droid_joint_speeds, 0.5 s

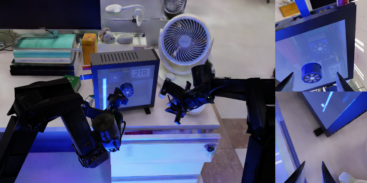R joints 12 109 74 -20 -28 -58, 432 -126 80, 36 55 -75, 93 -26 26, 22. L joints -51 122 43 93 -55 -61, 383 64 149, 99 10 10, -7 -28 96, 61. Camera -246 -40 699, 77 4 -64, 9 -99 5

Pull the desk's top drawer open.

[0.19, 0.07, 0.13, -0.39, 0.53, -0.30, 0.62, 0.38, -0.37, -0.50, 0.00, 0.89, 0.33, 0.29]
